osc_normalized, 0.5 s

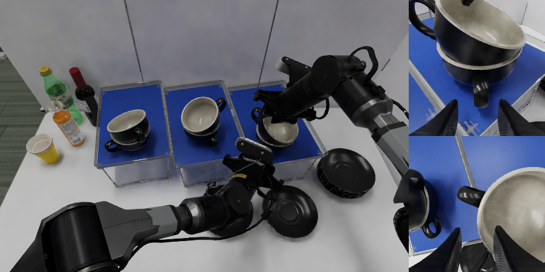R 427 -145 263, 36 30 -88, -12 -92 -37, 29. L 359 -132 175, 78 -46 -43, -51 -86 0, 36. Camera 1 8 732, 61 0 -79, 0 -100 0

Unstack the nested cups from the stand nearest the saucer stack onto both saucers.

[-0.004, 0.000, 0.001, 0.000, 0.000, 0.000, 0.42, -0.002, 0.001, -0.003, 0.000, 0.000, 0.000, 0.29]
